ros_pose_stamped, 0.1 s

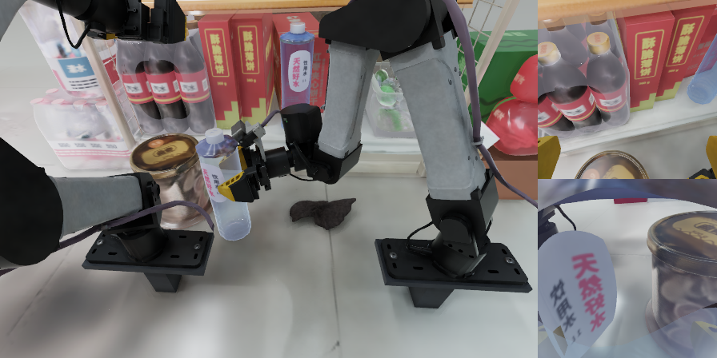R 149 140 44, -21 96 -17, 98 20 -9, 76. L 235 246 295, 85 -18 -50, -21 -98 0, 93. Camera -264 5 410, 74 8 -67, 8 -100 -4
right_pose: {position: {x: 0.1493, y: 0.1400, z: 0.0443}, orientation: {x: -0.506, y: -0.575, z: -0.381, w: 0.518}}
right_gripper: {position: 0.0759}
left_pose: {position: {x: 0.2352, y: 0.2459, z: 0.2952}, orientation: {x: 0.861, y: -0.091, z: 0.497, w: 0.051}}
left_gripper: {position: 0.0929}

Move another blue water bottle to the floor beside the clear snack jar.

right_pose: {position: {x: 0.1460, y: 0.1500, z: 0.0479}, orientation: {x: -0.461, y: -0.592, z: -0.391, w: 0.532}}
right_gripper: {position: 0.0358}
left_pose: {position: {x: 0.2351, y: 0.2458, z: 0.2950}, orientation: {x: 0.861, y: -0.091, z: 0.497, w: 0.051}}
left_gripper: {position: 0.0938}
